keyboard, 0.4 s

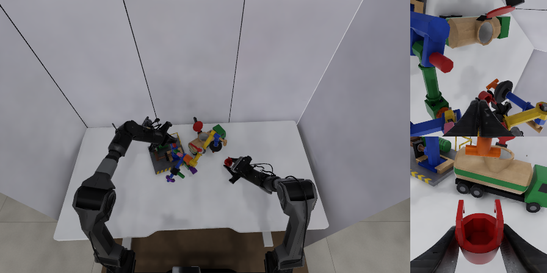R 106 969 502, -66 40 63, 63 -17 76, 36. L -138 818 536, 64 71 29, 56 -69 45, 0. Camera 1071, 0 83 56, 100 1 0

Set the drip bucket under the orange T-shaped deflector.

R> a17 r4 w14 k1 q1 j5 x36
